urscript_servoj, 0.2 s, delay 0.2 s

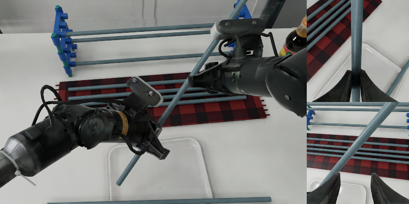R joints 30 79 -75 -6 51 24, 337 -125 299, 61 22 -76, 19 -97 -13, 42. L joints -42 87 -60 -22 31 16, 277 -3 189, 34 -52 -78, -75 -66 11, 12. Camera 11 12 717, 54 -3 -84, -3 -100 1
servoj([0.5298, 1.3852, -1.3027, -0.1104, 0.8863, 0.4106]) # right
rq_move(148) # right
servoj([-0.7322, 1.5191, -1.0491, -0.3753, 0.5353, 0.2857]) # left
rq_move(225) # left

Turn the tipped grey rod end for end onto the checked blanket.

servoj([0.7018, 1.3757, -1.2635, -0.2061, 0.7979, 1.0056]) # right
rq_move(147) # right
servoj([-0.8008, 1.3926, -0.8949, -0.4876, 0.4779, 0.0236]) # left
rq_move(255) # left
